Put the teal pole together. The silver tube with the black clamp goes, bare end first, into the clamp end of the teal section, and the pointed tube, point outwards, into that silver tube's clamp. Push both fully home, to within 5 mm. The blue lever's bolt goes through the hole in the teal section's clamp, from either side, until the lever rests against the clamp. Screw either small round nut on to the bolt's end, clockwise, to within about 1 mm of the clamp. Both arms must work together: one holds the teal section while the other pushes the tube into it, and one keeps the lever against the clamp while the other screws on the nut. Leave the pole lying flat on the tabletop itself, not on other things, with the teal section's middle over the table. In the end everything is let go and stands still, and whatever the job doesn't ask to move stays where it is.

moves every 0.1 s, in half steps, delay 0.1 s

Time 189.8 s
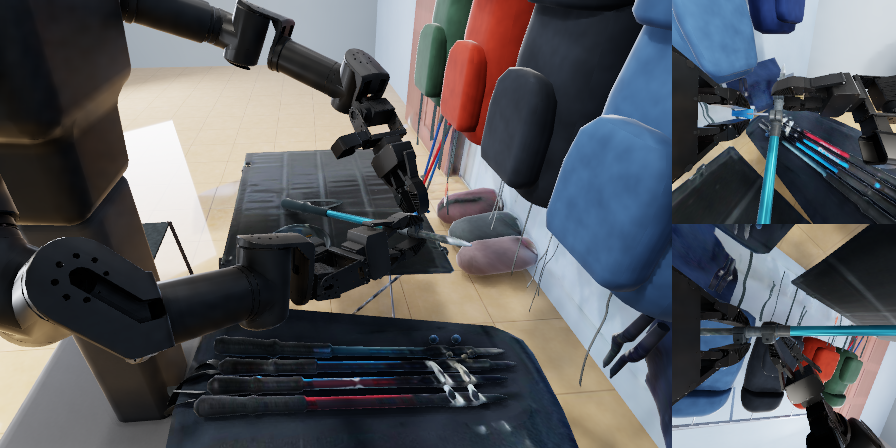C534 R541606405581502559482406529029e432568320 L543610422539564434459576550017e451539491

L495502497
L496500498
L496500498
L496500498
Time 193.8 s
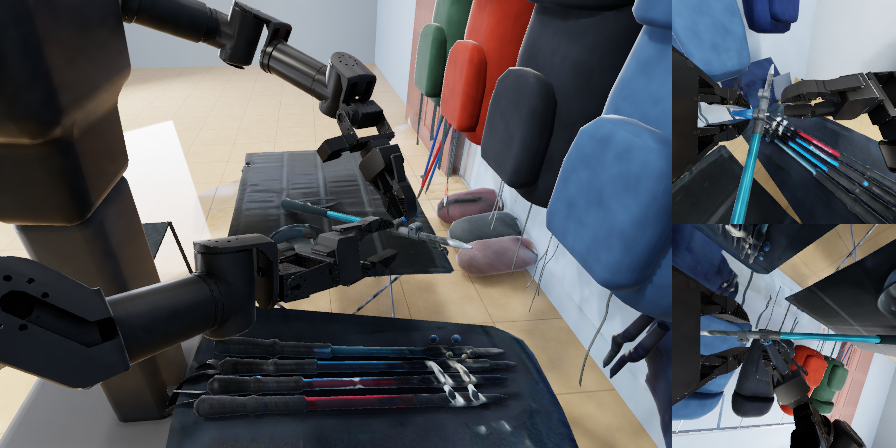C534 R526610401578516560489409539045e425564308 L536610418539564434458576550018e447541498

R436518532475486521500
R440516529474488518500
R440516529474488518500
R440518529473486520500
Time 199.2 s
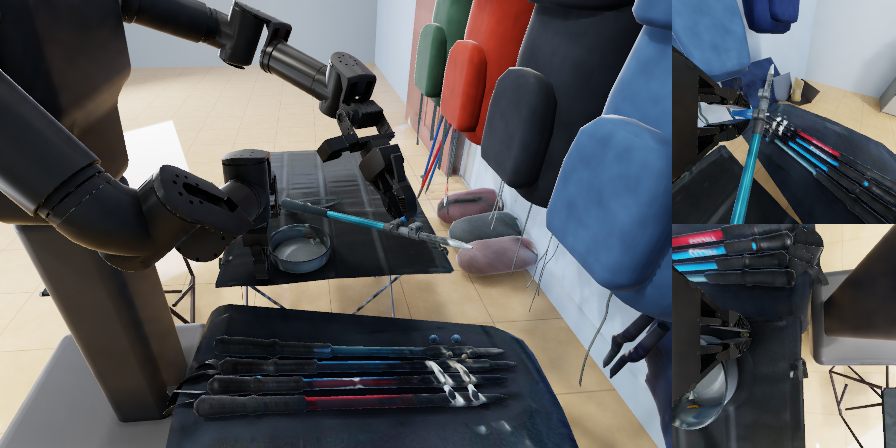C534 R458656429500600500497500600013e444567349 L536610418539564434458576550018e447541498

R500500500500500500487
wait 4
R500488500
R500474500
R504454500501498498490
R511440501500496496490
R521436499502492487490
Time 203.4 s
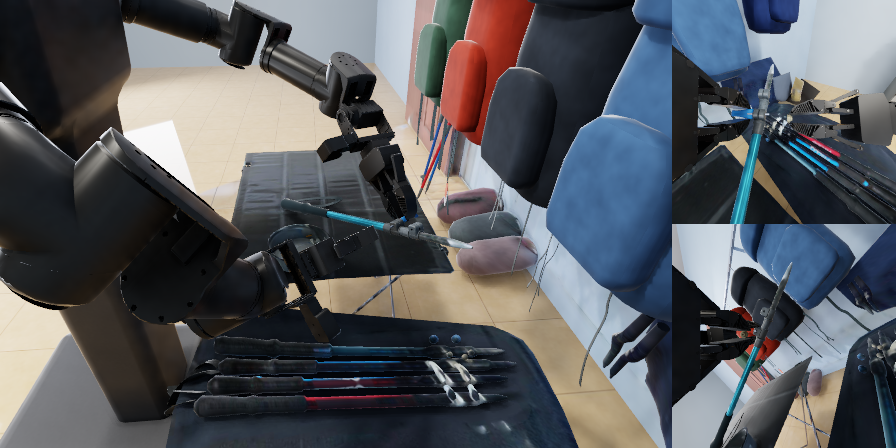C534 R518610406577502563454570554013e451544314 L536610418539564434458576550018e447541498

R518496504498496490490
R517498501497496492490
R514500504496498494490
R512498508495498496490
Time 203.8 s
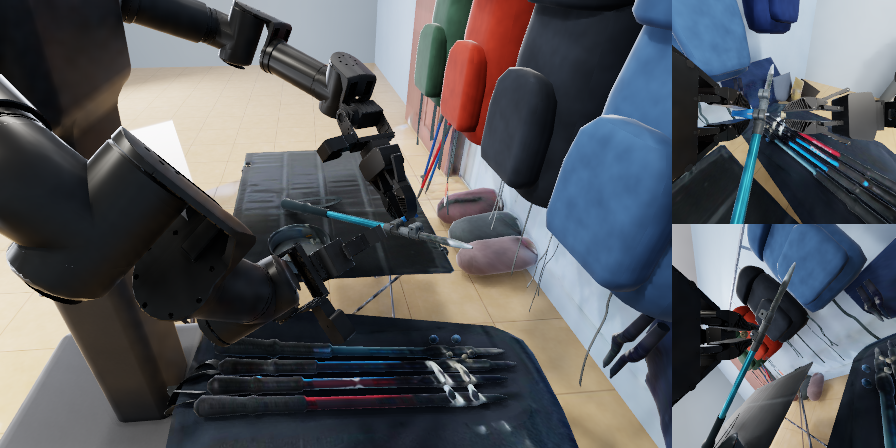C534 R522610406576499565457574551013e452545316 L536610418539564434458576550018e447541498

R509498509
R507498503
R504498502
hold
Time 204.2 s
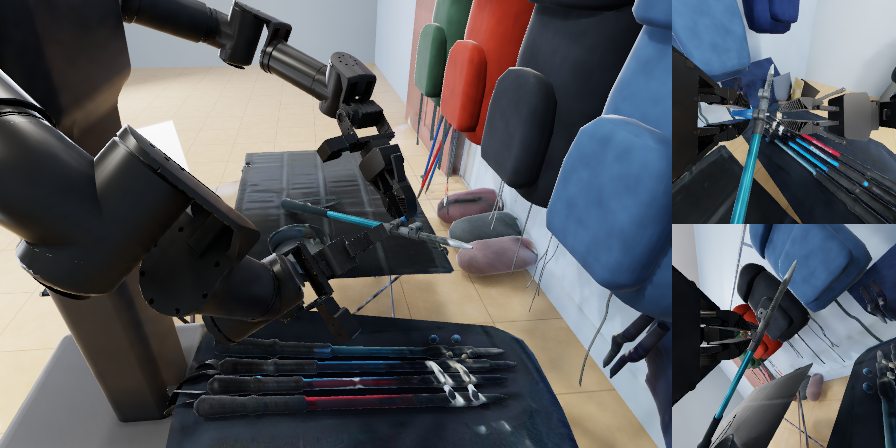C534 R523610408575499566458576550013e453545318 L536610418539564434458576550018e447541498

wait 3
R507498503
R512498508
R514496509
R514498509
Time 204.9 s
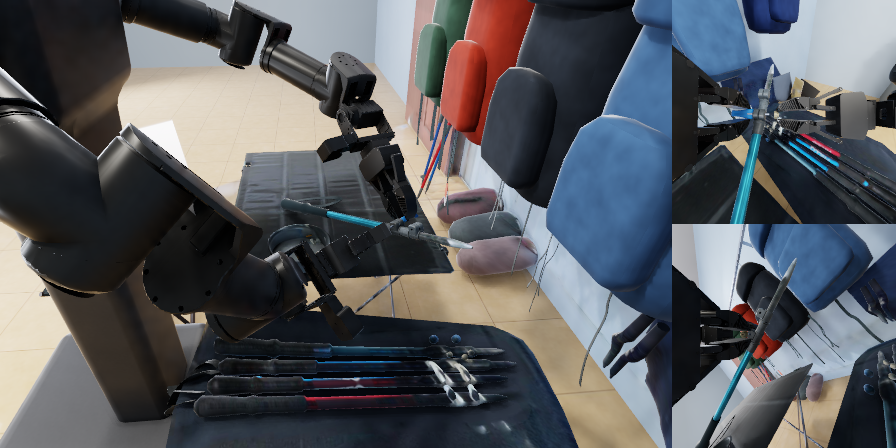C534 R524610408575499566458576549013e453545318 L536610418539564434458576550018e447541498

R511498505
R505498503
hold
hold
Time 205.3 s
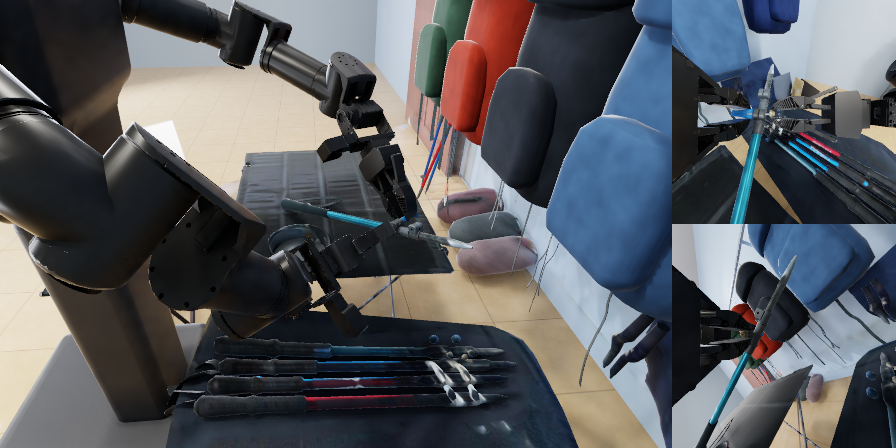C534 R526610409575499566458576549013e454545320 L536610418539564434458576550018e447541498

hold
R498500504
R499502506
R503502508
R506502505
R505500504
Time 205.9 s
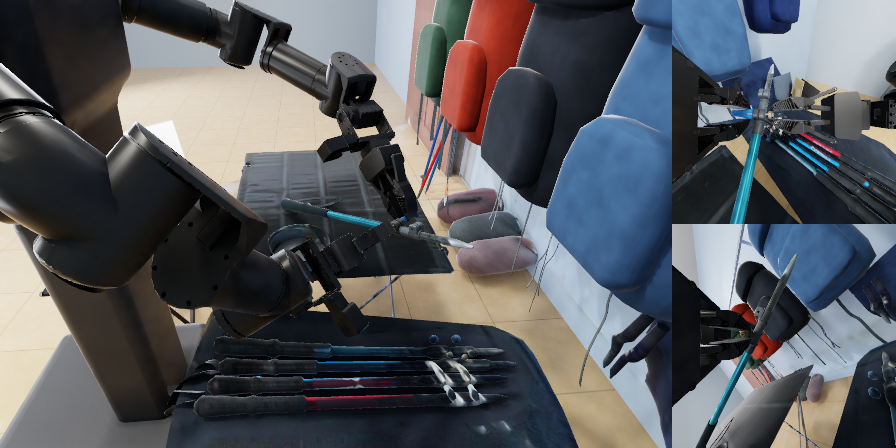C534 R526610410575499566458576549013e454546320 L537610418539564434458576550018e447541498

hold
R499498502535500530490
R499498502571500560490
R500500496580500569490 L495500496
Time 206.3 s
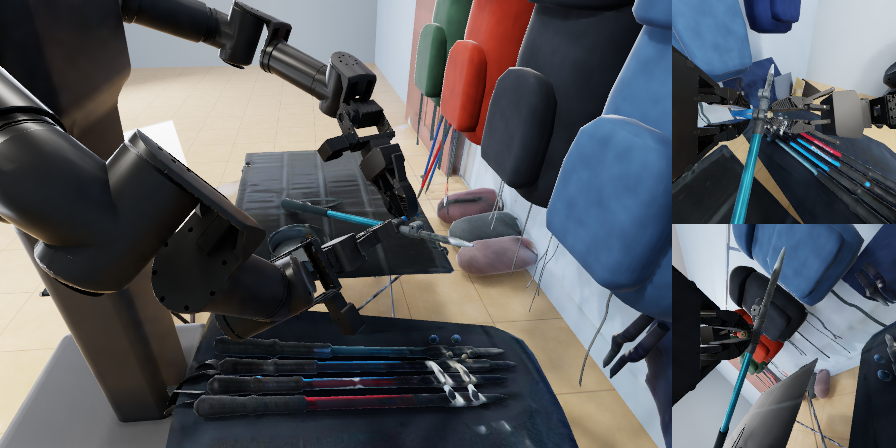C534 R527610411575499566446558561013e452549321 L537610419539564434458576550018e447540498

R499502493580500569490 L495500496
R498502495580500569490 L497500496
R496502498580500569490 L497500496
R496500500582500570490
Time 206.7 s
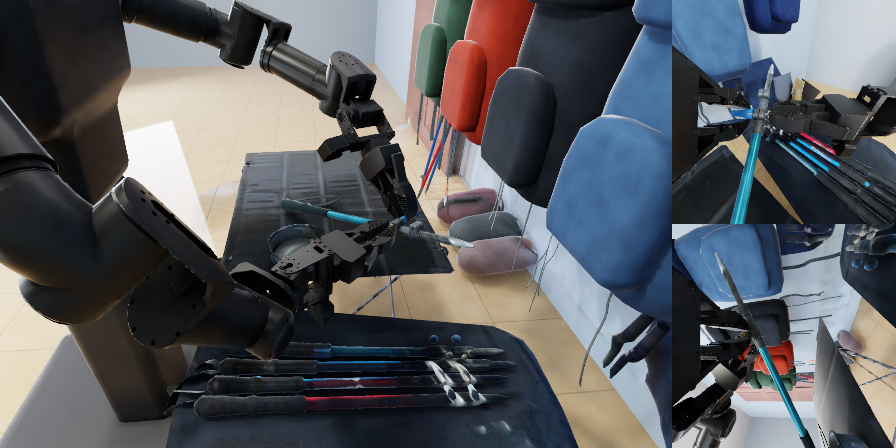C534 R527610410575499566435482574013e444558321 L537610418539564434458576550018e447540498

R493498501584500571490 L497500496
R493496501584498571490
R497494505582498570490
R501494507582498570490
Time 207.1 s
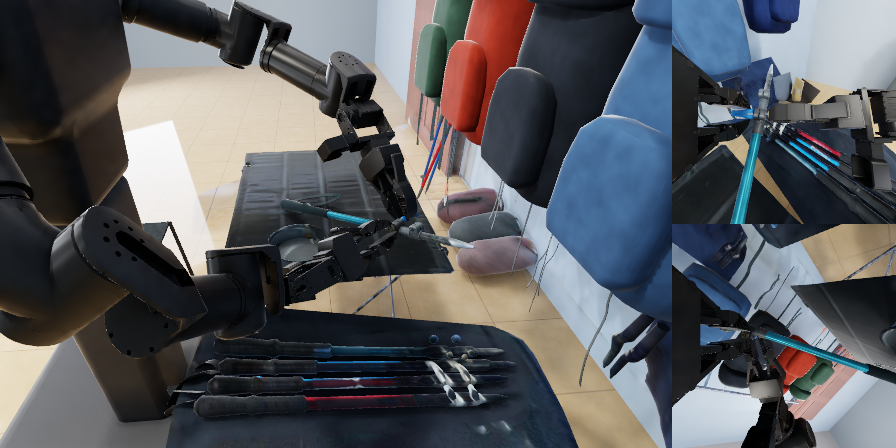C534 R527610410575498566458422546013e439562318 L537610418539565434458576550018e447540498

R499494506582498570490
R496494503582498570490 L498498495
R496494500580498569490e475520501 L498498495
R499496497580498569490e474524512 L498498495
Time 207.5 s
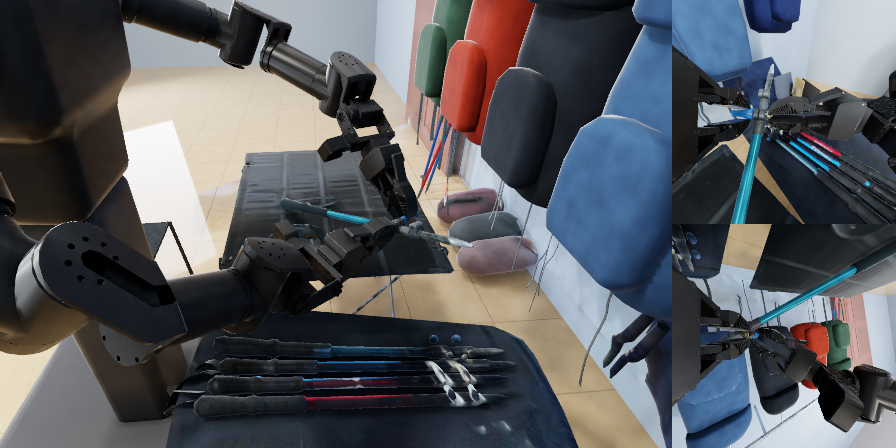C534 R527610411576499566515403481013e434564316 L537610419539565434458576550018e447540499

R500500496582498570490
R502500496580498569490
R500502496578500568490
R497502496580500569490
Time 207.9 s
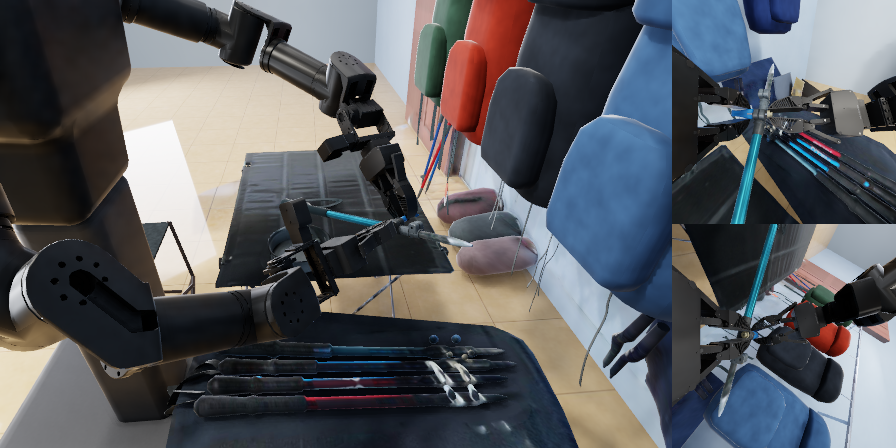C534 R527610410575499566557451434013e430569320 L537610418539564434458576550018e447540498

R496500498582498570490
R496500500580498569490e452530517
R497498505580498569490e454526514
R498494504582500570490
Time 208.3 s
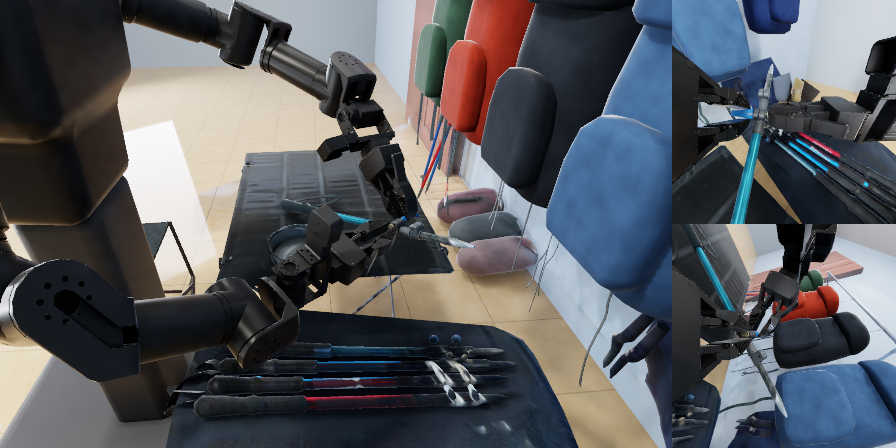C534 R527611410575499566563530428013e422574324 L537610418539564434458576550018e447540498

R496494505582498570490
R494492504581498567490
R494492504581498567490
R497492505583498568490
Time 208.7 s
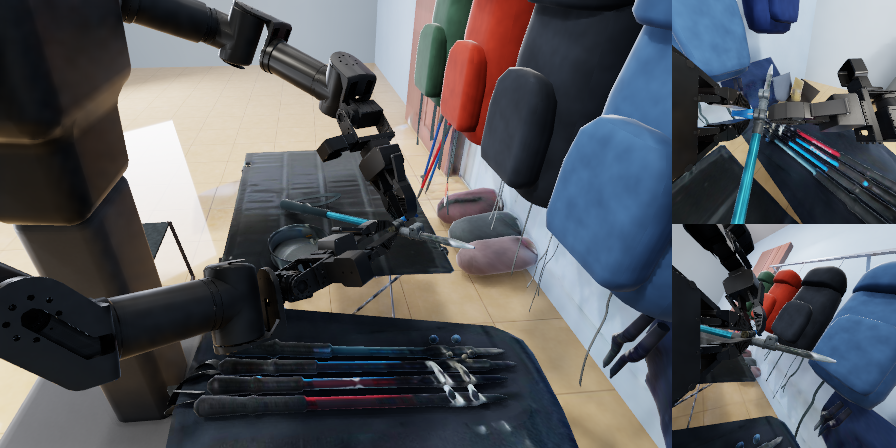C534 R527611410576499565529590467013e417577324 L536610418539564434458576550018e447540498

R503492508581498567490e482514525
R501494507581496567490e481516531
R499496497582498570490
R499500493580500569490 L496500498
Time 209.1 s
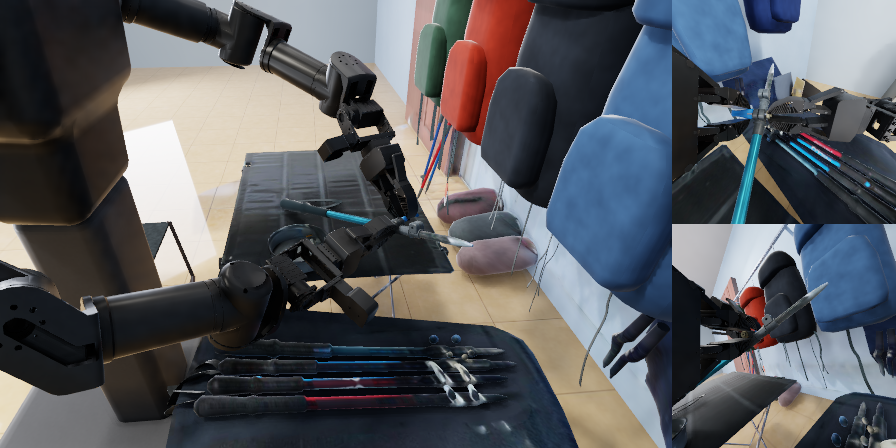C534 R527609411575498566477593528013e413579328 L537610418539565434458576550018e447540498

R500500496578500568490
R499502497578498568490
R499500497580498569490
R499502497546500539490e471514542
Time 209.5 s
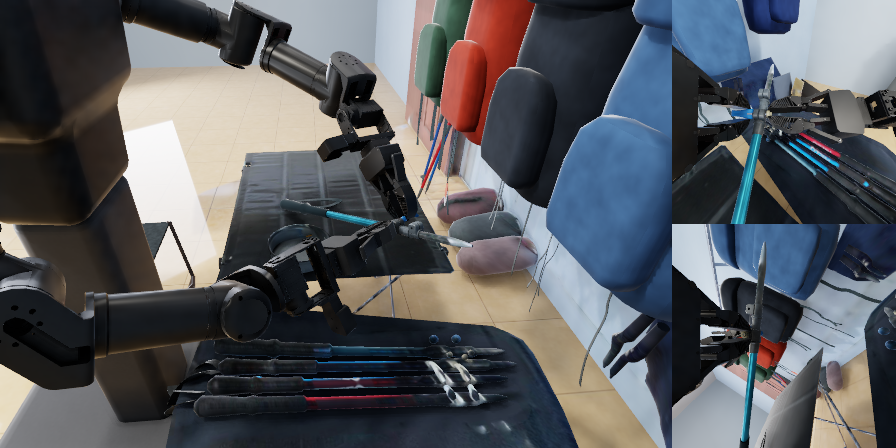C534 R527609410575498566443548566013e410581334 L537610418539564434458576550018e447540498

R499500497511502510490
hold
R501498503
R500500500
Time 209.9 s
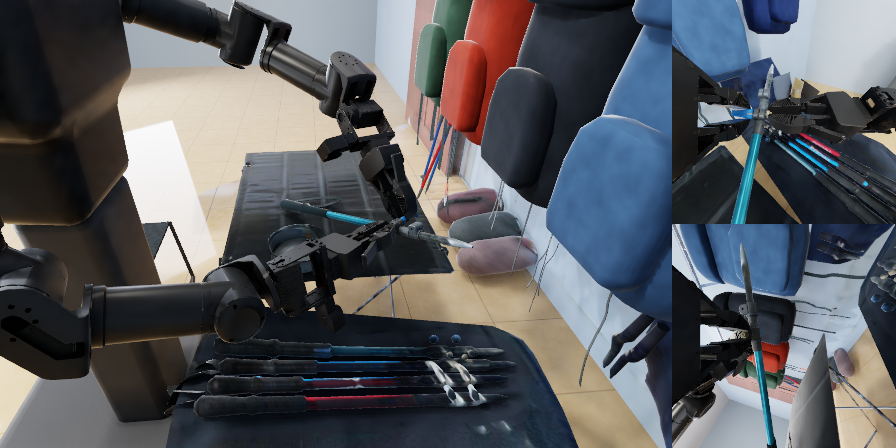C534 R527609410575499566436523574013e407583339 L536610418539564434459576550018e447540498

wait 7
R500500500500500500520
R500500500500500500520
R500500500500500500517
R500500500500500500508
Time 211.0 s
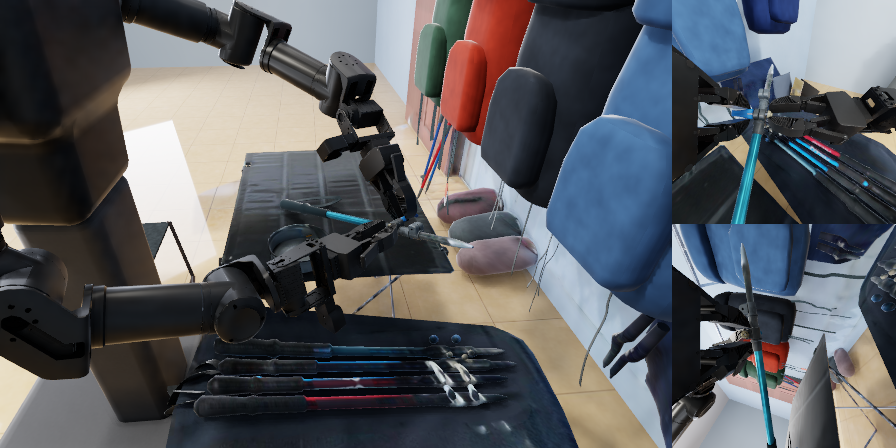C534 R527609410575498566436523574027e407583339 L536610418539564434458576550018e447540498

hold
hold
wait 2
R500500500491500491500
R497500501482500482500
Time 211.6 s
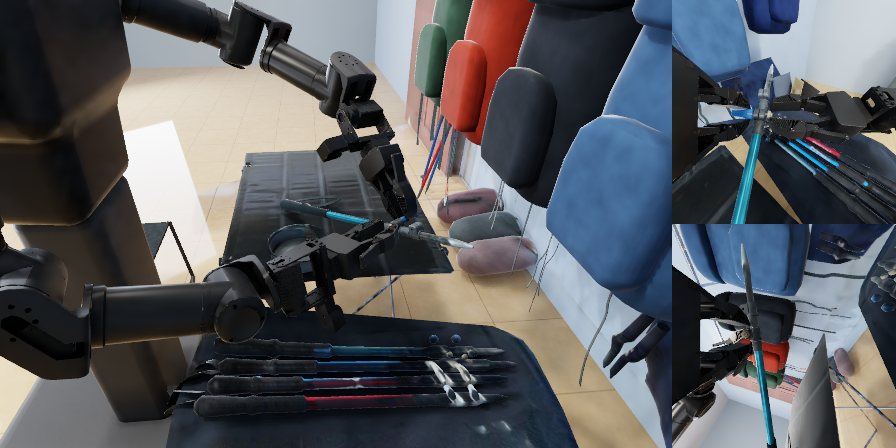C534 R527609410575498566436523574032e407583339 L536610418539564434458576550018e447540498

R497502501454502461500
R499502502429502440500e516492472
R499498502422500432500
R501492503422500430500
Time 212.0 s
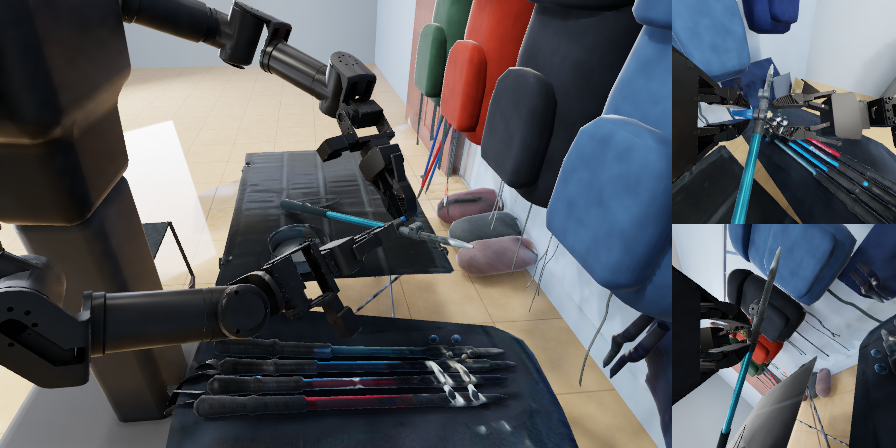C534 R526611410576499565454570554032e409582335 L536610418539564434458576550018e447540498

R498492504422500430500
R497492505422500430500
R497492505422500430500
R497492505422500430500
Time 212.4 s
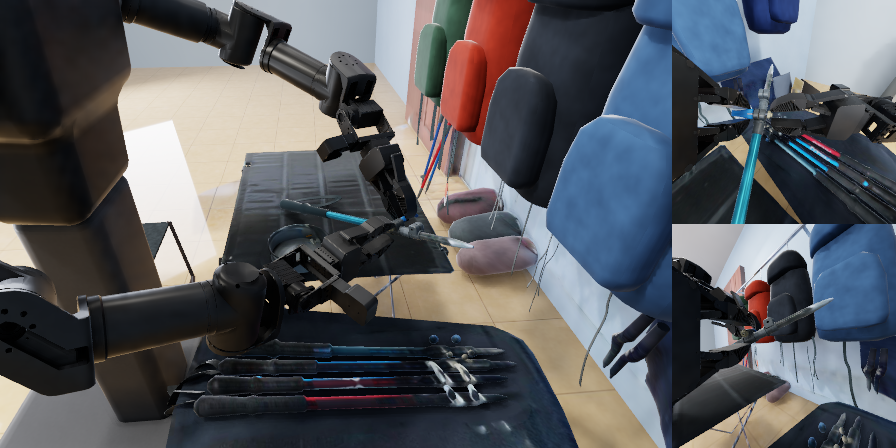C534 R526611409576499565495600507032e411580329 L536610418539564434458576550018e447540498

R497494507422500432500
R496496509422500432500
R497498505422502430500e510500507
R497502501422502432500e511500510
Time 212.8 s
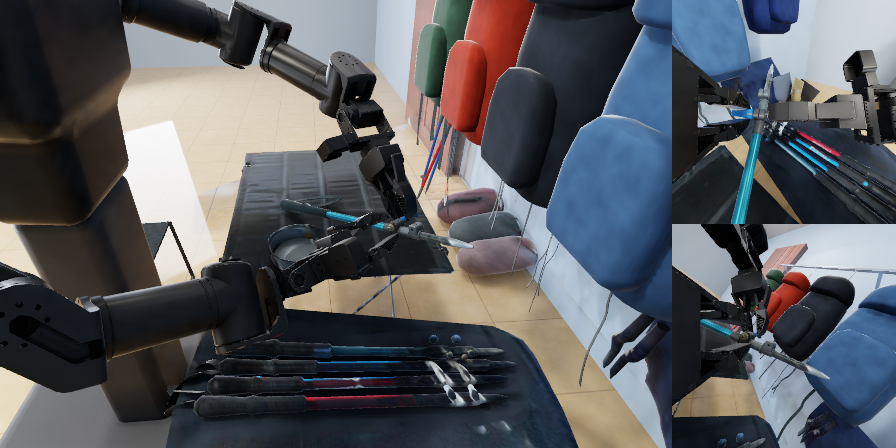C534 R526609410575498566549568445032e414579327 L536610418539564434458576550018e447540498

R499504502423502433500
R502502501423500433500
R500504500422502432500
R501500498422502432500
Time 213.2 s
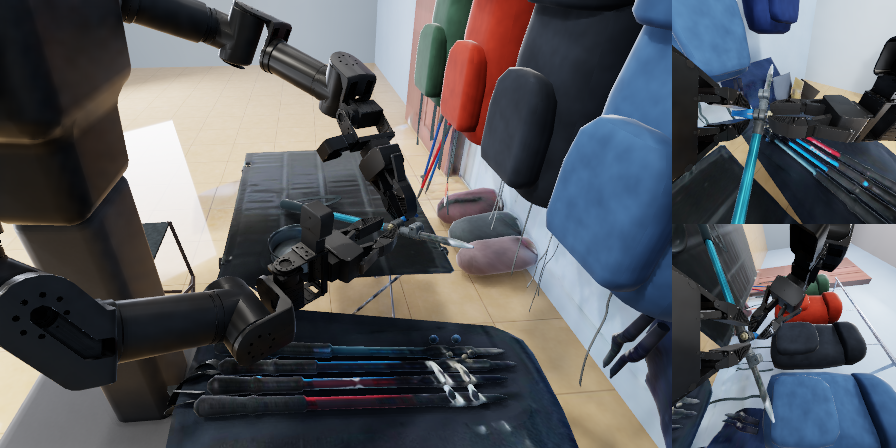C534 R526610410576498565565495424032e418577327 L536610418539564434458576550018e447540498

R499500502422500432500
R502498501420500431500e514486476
R500494504422500432500e506488478
R499490502424502431500
